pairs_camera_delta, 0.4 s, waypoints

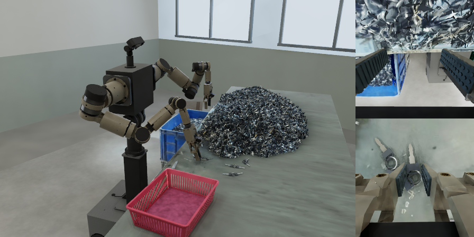R 111 208 1716, 31 91 26, -33 36 -87, 23. L 223 -82 2359, 2 95 32, -36 30 -88, 76. Camera 820, 0 -94 -34

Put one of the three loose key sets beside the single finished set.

R: position x=+0 y=+12 z=+2 rotation rx=-0.1 ry=-0.1 rz=+0.1 grip=-19
